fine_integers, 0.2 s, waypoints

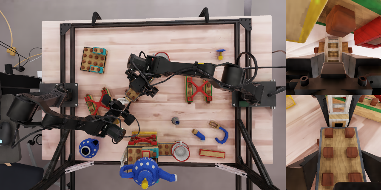R 24 85 43, -53 47 -71, 67 74 -1, 63. L -30 133 37, 58 -51 -63, 66 75 0, 31. Camera -2 8 850, 0 5 -100, 0 -100 -5
2358,8535,4275,-8555,-22249,-3440,6331,-3041,13323,3660,8061,21332,-3804,3121

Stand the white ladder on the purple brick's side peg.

2195,8656,4369,-8481,-22227,-3471,4892,-3271,13380,3664,8120,21362,-3798,1602
